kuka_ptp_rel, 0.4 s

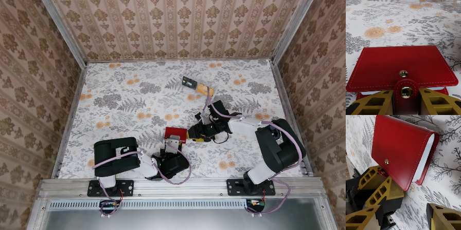R joints 27 91 41 -18 -47 29, 213 -63 59, -9 77 -63, 10 -63 -77, 45. L joints -78 106 30 29 -58 -43, 203 21 26, 90 -18 -39, -19 -98 3, 21. Camera -166 -1 954, 49 3 -87, 0 -100 -3

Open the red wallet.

R: PTP_REL {A1 -0.10, A2 0.08, A3 -0.02, A4 0.14, A5 -0.04, A6 -0.30}
R: GRIP(44.2)
L: PTP_REL {A1 0.20, A2 1.28, A3 -4.21, A4 13.36, A5 1.84, A6 8.59}
L: GRIP(0.0)
